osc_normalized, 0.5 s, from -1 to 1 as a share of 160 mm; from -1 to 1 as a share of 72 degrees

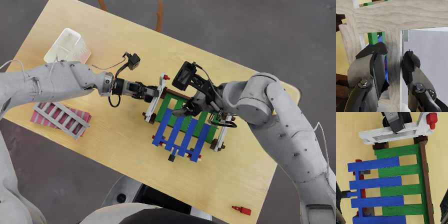R 417 86 238, -4 71 -70, 98 -10 -16, 119. L 420 181 142, 26 -93 -25, -2 -27 96, 16. Camera 204 42 920, 22 9 -97, 39 -92 0

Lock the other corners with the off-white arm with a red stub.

[-0.009, 0.142, -0.198, -0.061, -0.092, 0.057, -1.00, 0.001, -0.002, 0.000, -0.001, 0.001, 0.002, 1.00]
